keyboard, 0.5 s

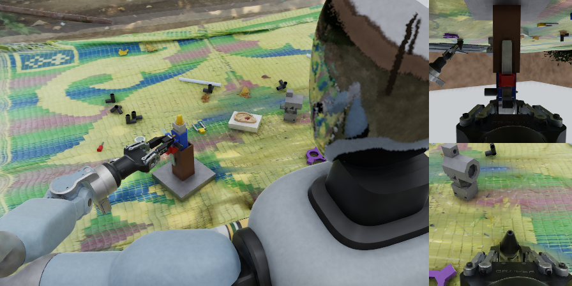R 407 863 1023, -22 73 65, 95 2 30, 31. L -124 702 811, 70 -1 71, -71 -1 70, 24. Camera 883, 0 66 75, 100 0 0

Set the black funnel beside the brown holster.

R> a1 r3 i1 x31
